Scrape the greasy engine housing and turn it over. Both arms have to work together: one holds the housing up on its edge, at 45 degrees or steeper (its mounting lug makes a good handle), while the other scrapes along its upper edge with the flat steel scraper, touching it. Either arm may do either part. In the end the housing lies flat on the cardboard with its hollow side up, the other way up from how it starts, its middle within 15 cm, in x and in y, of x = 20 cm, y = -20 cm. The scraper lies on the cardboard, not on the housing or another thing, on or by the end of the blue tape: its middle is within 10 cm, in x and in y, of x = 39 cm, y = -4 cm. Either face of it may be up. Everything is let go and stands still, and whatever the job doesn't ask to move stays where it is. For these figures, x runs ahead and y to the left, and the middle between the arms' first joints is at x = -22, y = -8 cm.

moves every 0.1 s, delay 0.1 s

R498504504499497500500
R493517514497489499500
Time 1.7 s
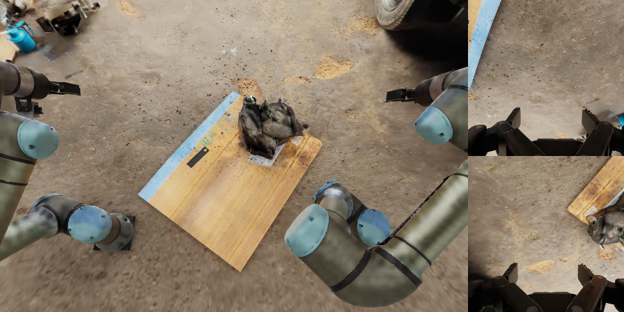C566 R636674376502588547400500502087 L368672382503586550400501504088

R484536527495478498500
R472556538493467497500
R456572543492459497500
R441585542491453496500
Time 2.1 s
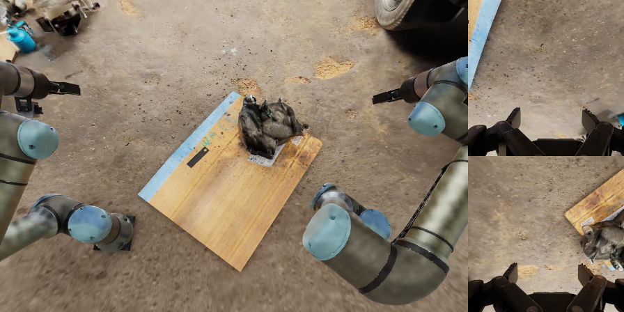C566 R627692388489592538406502466087 L368672382503586550400501504088

R427594534491450496500
R420597522492450497500
R419592508493453498500
R426582497494459498500
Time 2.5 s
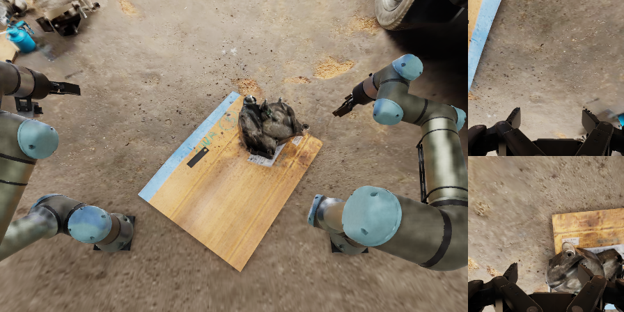C566 R603722397476595519438500422087 L368672382503586550400501504088

R440564490496468499500
R462541491497480499500
R483518495499491500500
R496505499
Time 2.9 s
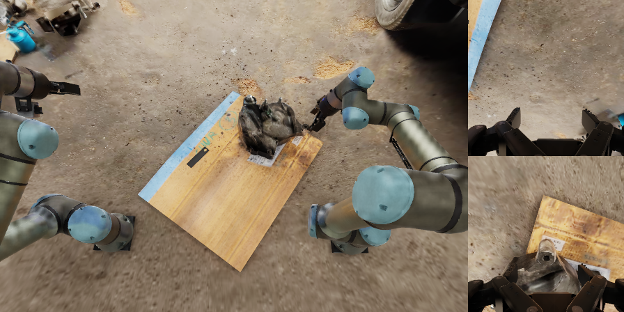C566 R583743395473596504470496405087 L368672382503586550400501504088

hold
hold
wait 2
L508505505499502500500
L530520519496506500500
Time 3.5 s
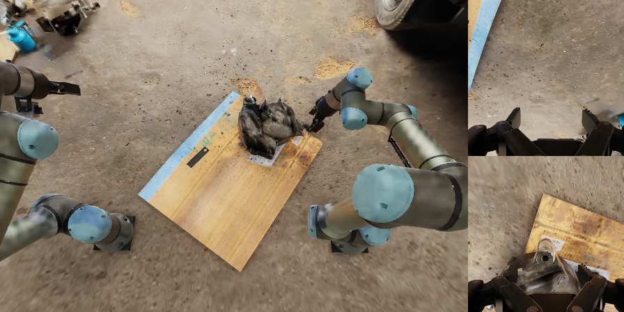C566 R583744395473596504471496404087 L369673382503586550400501504088

L564542535491513501500
L598566542486518502500
L625587536483523503500
L587562519488515502500
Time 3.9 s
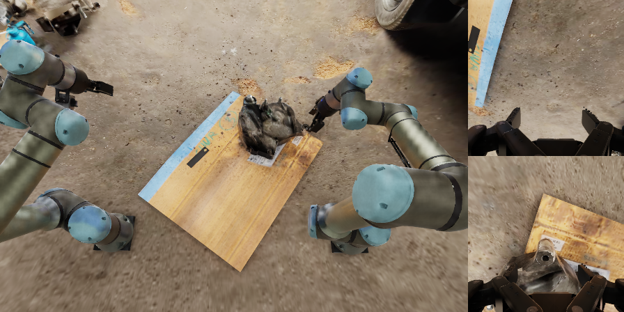C566 R583744395473596504471496404087 L400693395510593536403501524088

L594571505488517504500
L607585489486519506500
L595577489488518505500
L584576474488516506500
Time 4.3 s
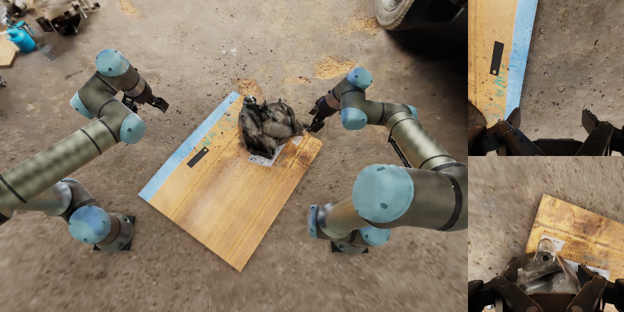C566 R583744395473596504471496404087 L437722393510598517411501546088

L581581461489517507500
L571572463490515507500
L552560462493512506500
L540551464494510505500
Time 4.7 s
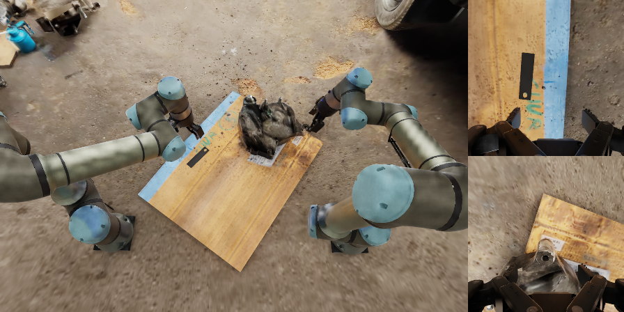C566 R583744395473596504471496404087 L458743382505600506419500559088

L540553462494510505500
L516523483497504502500
L504506496
hold
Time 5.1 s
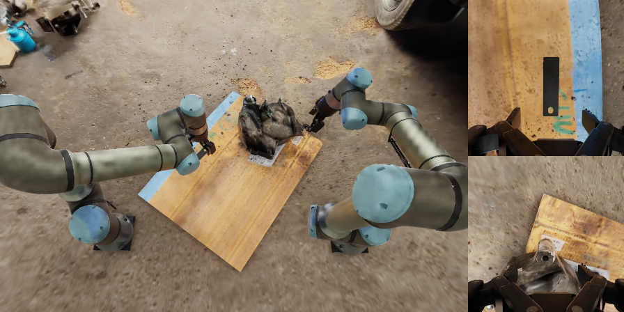C566 R583744395473596504471496404087 L468757372500600500425500566088

hold
hold
R499506501500499500481 L500504501500500500471
R498511502500499500481 L500509502500500500471
R497515502500499500482 L500512503500500500471
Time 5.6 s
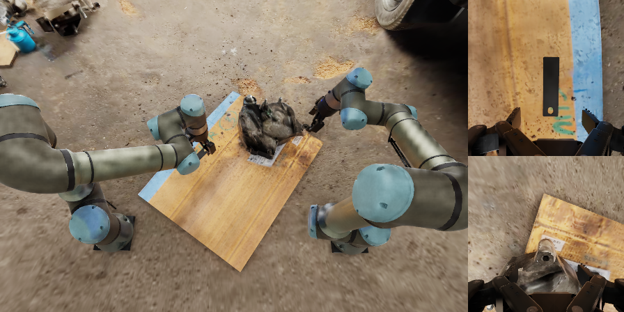C566 R583745395473596504472496404079 L468758372500600500425500566079

R497514501 L499512502500500501487
R497513501 L499511501
R497512501 L499510500
R497510501 L500509500
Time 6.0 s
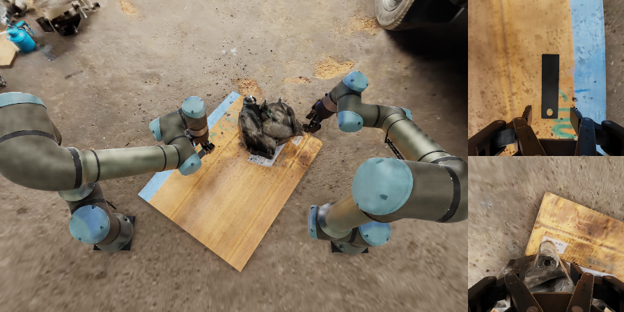C566 R582750396473596504472496404068 L468762373500600500425500566058

R497510500 L500508500
R497509500 L500508500
R497509500 L499507500
R498507500 L499507500
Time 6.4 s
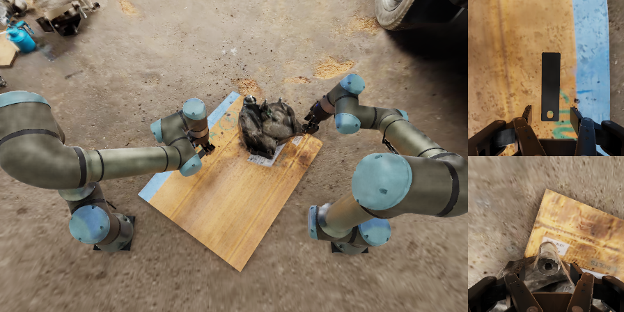C566 R581753396473596504472496404068 L469765373500600500425500566058

R498507500 L499506500
R498506500 L499506500
R498505500 L499504500
R498505500 L499504500
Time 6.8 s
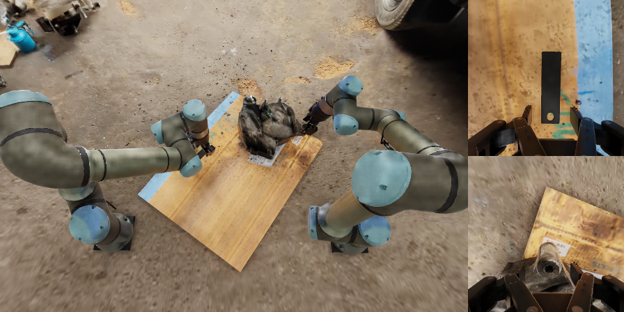C566 R580755396473596504472496404068 L469767373500600500425500566058

R498505500 L499504500
R498505500 L499504500
R499504499 L499504500
R499504499 L499503500
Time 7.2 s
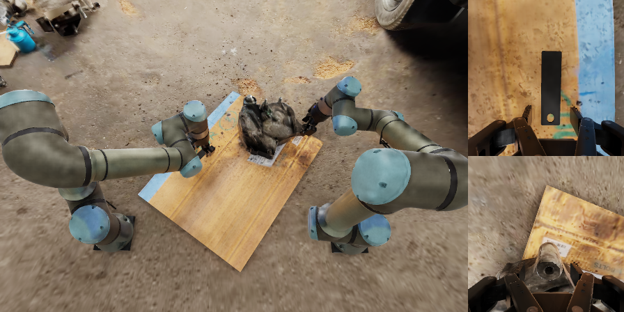C566 R580756396473596504472496404068 L469768373500600500425500566058

R499504500 L499503500
R499504500 L499503500
R499503500 L499503500
R499503500 L499503500
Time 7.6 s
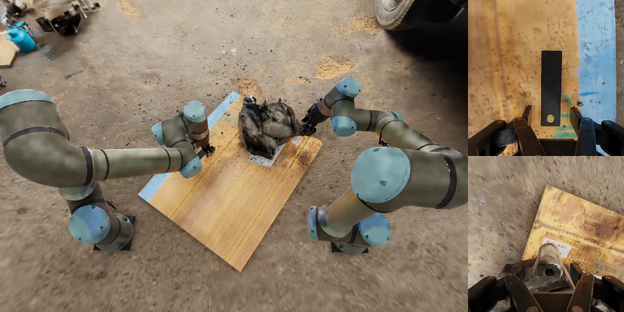C566 R580757396473596504472496404068 L469768373500600500425500566058

R499503500 L499503500
R499504500 L499504500
R499504499 L499503500
R499504500 L499503500
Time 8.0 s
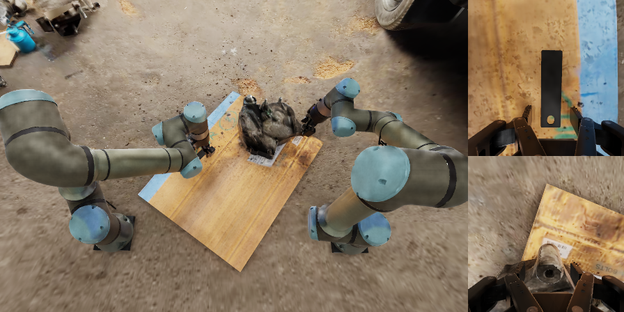C566 R580758396473596504472496404068 L469769373500600500425500566058

R499503500 L499503500
R499503500 L499503500
R499502500 L499502500
hold
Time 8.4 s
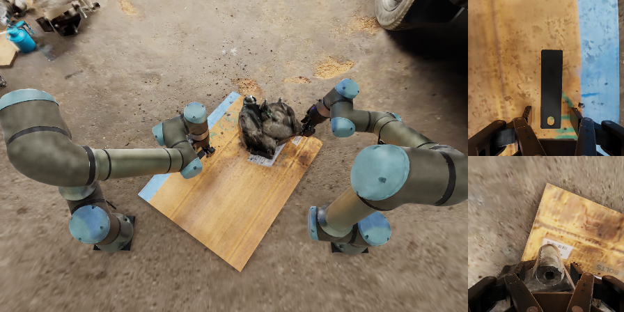C566 R579759396473596504472496404068 L469770373500600500425500566058

hold
hold
hold
R500500500499499500460 L500500500500500500460
R500500500500499500460 L500500500500500500460
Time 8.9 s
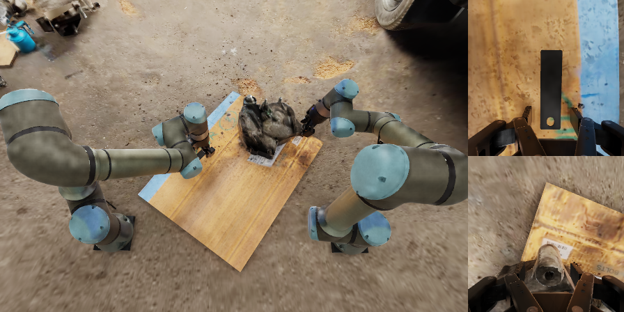C566 R579759396473596504472496404068 L468770373499600500425500566058

R500500500500499500460 L500500500500500500460
R500500500500500500460 L500500500500500500460
R500500500500500500460 L500500500500500500470
R500500500500500500460 L500500500500500500470
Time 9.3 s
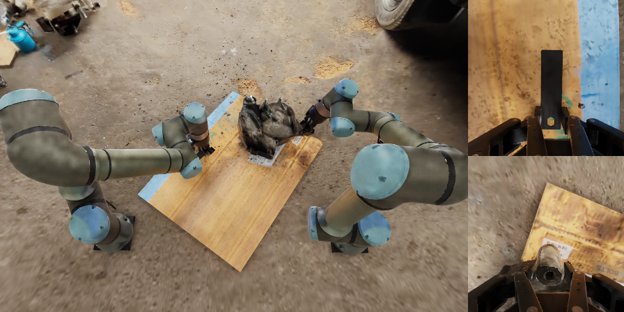C566 R579759396473596504473496404051 L468770373500600500425500566031

L500500500500500500470
hold
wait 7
R499494500499500498490 L500495500
R497488501499500495490 L499490500
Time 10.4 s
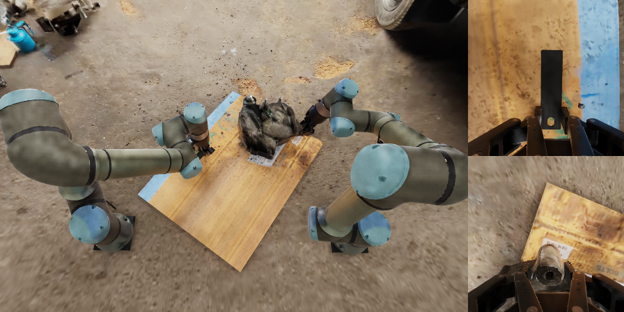C566 R579759396473596504473496404051 L468770373499600500425500566031

R497483501498500493490 L500485500
R498488502500500496490 L501488501
R497488503500500496490 L501489501501499499490
R496487503500500496490 L500490502502498499490
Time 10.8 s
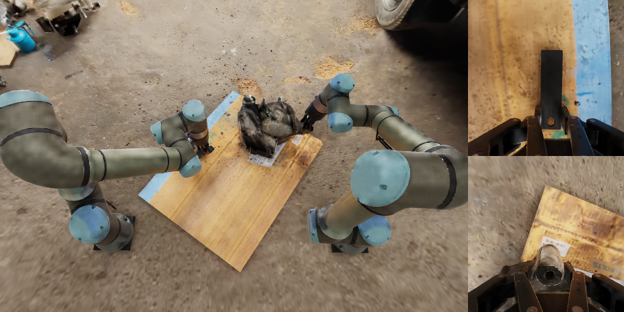C566 R578755396479598502473496404051 L468767373499600500425499566031

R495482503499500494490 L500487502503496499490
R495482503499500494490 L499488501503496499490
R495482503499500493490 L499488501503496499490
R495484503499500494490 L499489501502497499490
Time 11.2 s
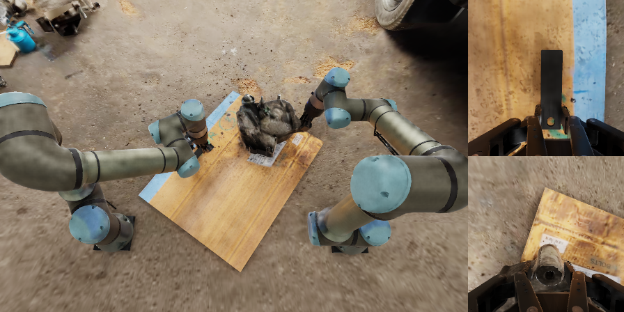C566 R577750397486599500472496404051 L468763374500600503422498563031

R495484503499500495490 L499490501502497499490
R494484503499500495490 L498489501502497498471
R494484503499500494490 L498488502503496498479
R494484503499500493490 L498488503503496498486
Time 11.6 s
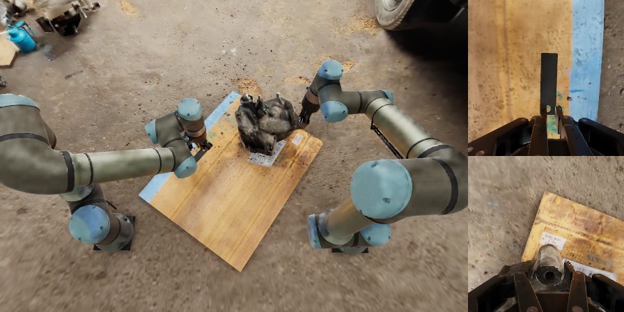C566 R575745397493600498472497404051 L467759374502600506420498560007

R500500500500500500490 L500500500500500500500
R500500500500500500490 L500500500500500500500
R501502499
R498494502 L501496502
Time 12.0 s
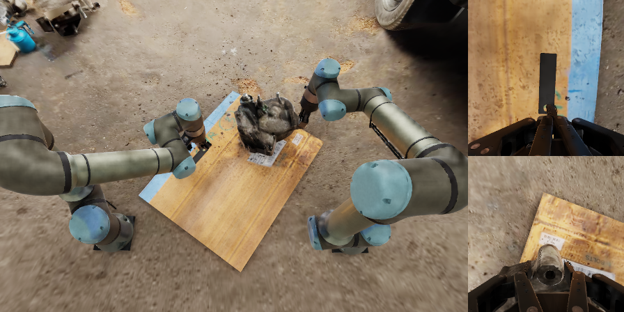C566 R574744397496600497472496404051 L466759375502600507419498559000

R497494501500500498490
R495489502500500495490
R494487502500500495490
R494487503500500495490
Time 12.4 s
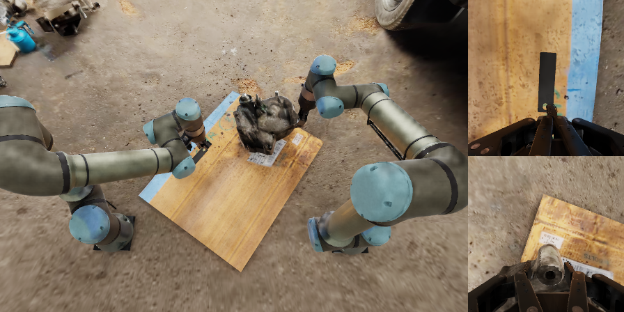C566 R573741397500600497472497404051 L466758375502600507419498558000

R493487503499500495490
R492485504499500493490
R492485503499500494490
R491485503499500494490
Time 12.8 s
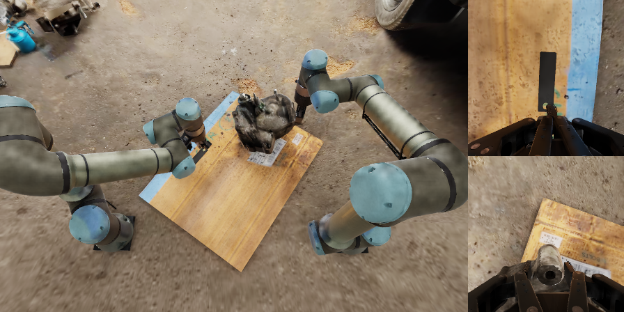C566 R570736398508600496472498404051 L466758375502600507419498558000

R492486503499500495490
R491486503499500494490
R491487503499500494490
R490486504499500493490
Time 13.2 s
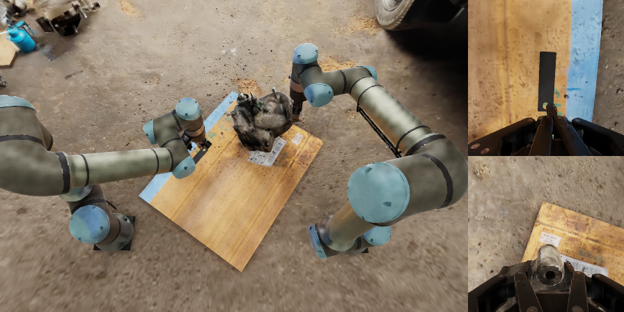C566 R568731399514599494472498404051 L466758375502600507419498558000

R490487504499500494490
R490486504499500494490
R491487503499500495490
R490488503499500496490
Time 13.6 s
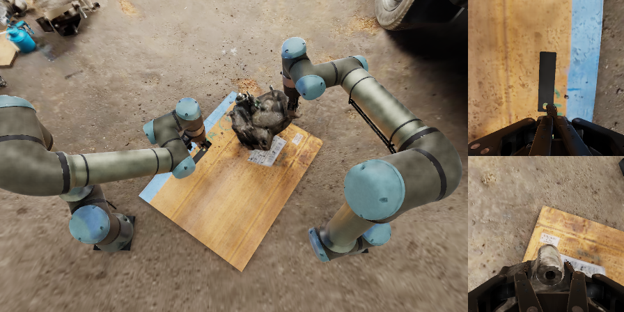C566 R564726400523597492472499404051 L466758375502600507419498558000

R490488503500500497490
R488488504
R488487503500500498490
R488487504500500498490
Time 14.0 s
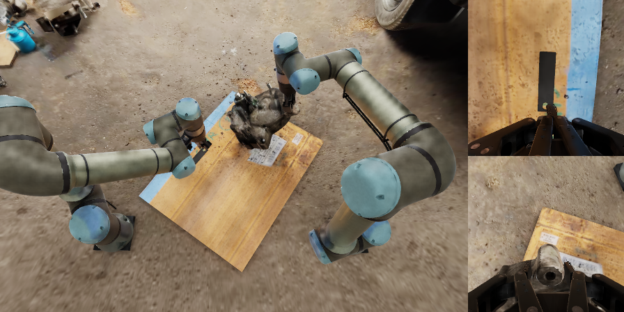C566 R560723401525596492472499404051 L466758375502600507419498558000

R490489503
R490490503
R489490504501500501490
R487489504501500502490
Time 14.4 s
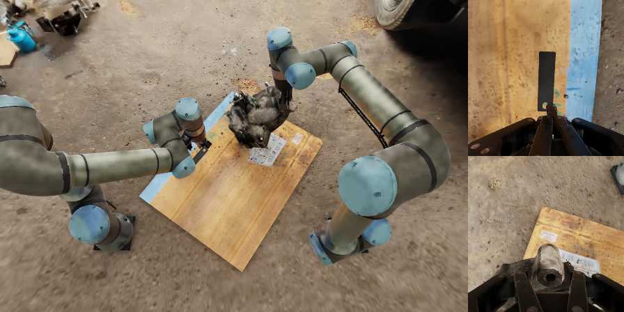C566 R556718402527596492472500404051 L466758375502600507419498558000

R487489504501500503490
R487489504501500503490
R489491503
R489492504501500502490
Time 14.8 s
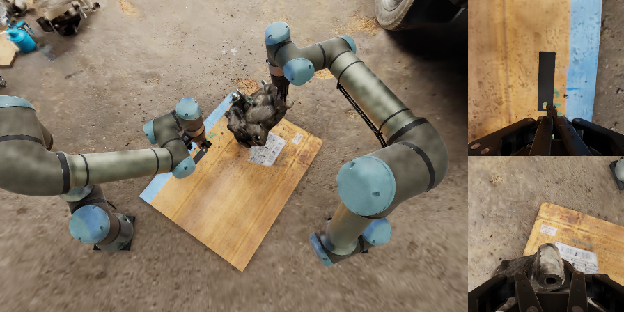C566 R552715403523597493472500404051 L466758375502600507419498558000

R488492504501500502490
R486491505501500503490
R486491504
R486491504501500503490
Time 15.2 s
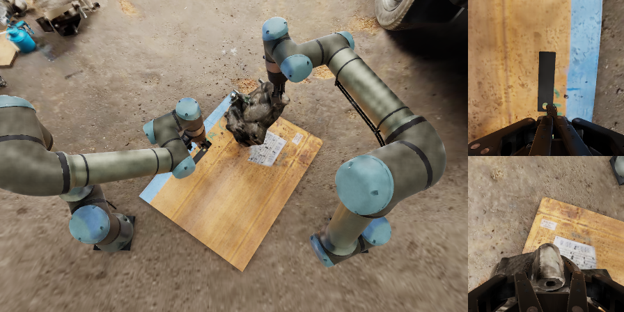C566 R548712404521598494472500404050 L466758375502600507419498558000

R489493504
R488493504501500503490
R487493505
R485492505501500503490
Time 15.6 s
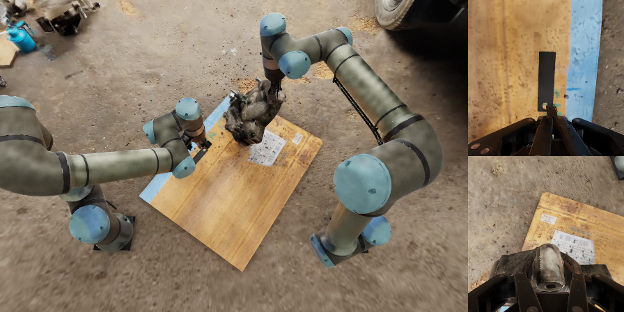C566 R543710405518598495473500404050 L466758375502600507419498558000

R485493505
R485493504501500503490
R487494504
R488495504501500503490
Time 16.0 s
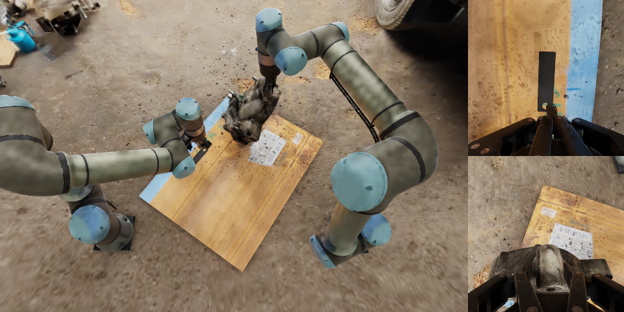C566 R538707407515599496473500404050 L466758375502600507419498558000

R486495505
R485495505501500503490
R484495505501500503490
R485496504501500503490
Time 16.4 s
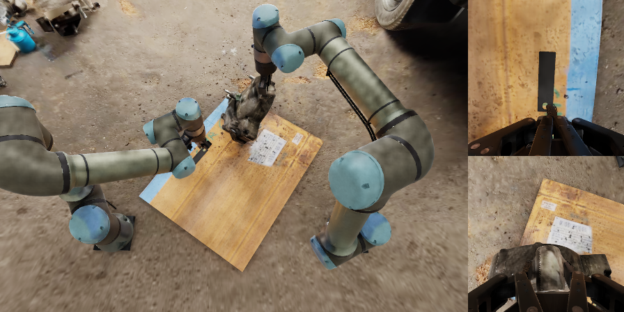C566 R533705408512599497473500404050 L466758375502600507419498558000

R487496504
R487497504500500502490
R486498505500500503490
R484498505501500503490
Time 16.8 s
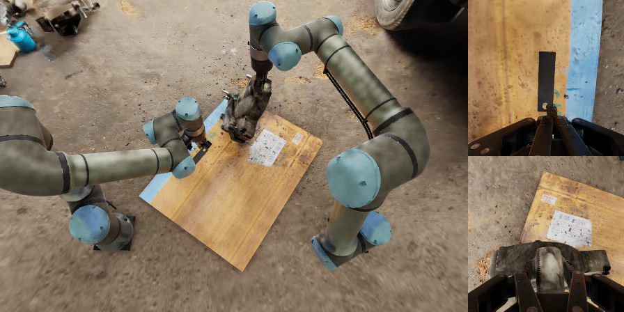C566 R528704410508600498473500404050 L466758375502600507419498558000

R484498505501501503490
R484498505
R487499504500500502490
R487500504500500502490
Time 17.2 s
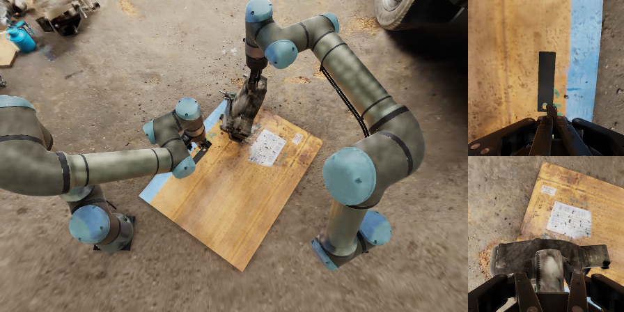C566 R522702411505600499472500404050 L466758375502600507419498558000

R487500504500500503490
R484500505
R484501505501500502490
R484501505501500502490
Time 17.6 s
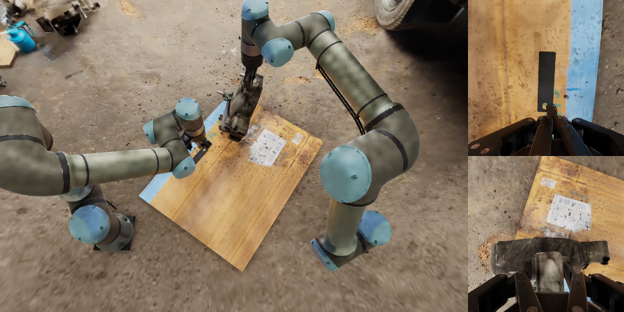C566 R517702413502600500472500404050 L466758375502600507419498558000

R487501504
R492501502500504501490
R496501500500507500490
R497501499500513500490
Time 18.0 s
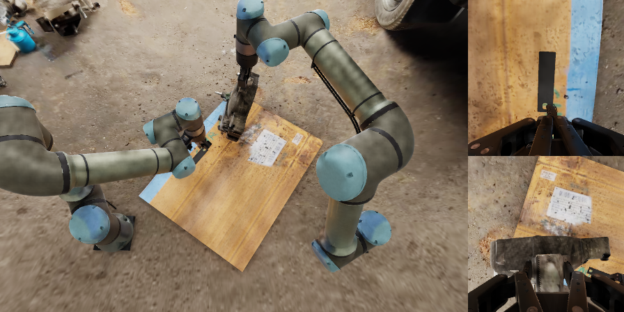C566 R513702414500600501468501405050 L466758375502600507419498558000

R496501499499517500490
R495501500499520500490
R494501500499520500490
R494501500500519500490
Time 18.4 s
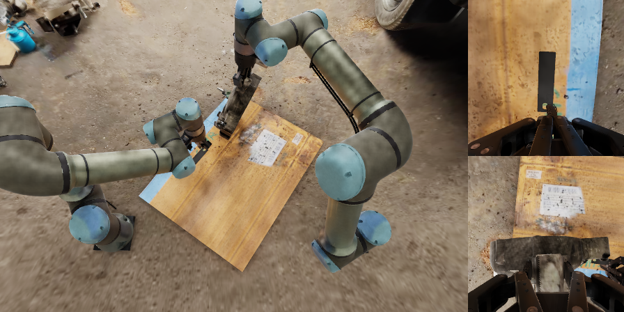C566 R511702414500600500448500415050 L466758375502600507419498558000

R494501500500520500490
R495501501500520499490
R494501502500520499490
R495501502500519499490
